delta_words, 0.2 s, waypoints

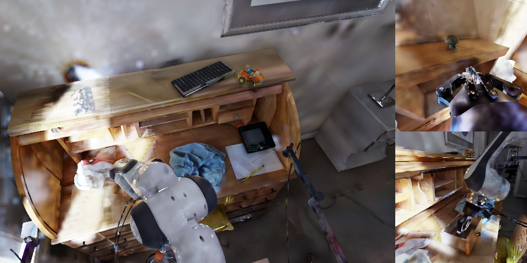R -317 1100 483, -49 85 16, -86 -45 -23, 9. Camera 1334, 0 80 60, 100 -1 0

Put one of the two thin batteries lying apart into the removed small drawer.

R left 8 down 5 away 13 tipaway 1 cw 1 tipleft 1 close 9
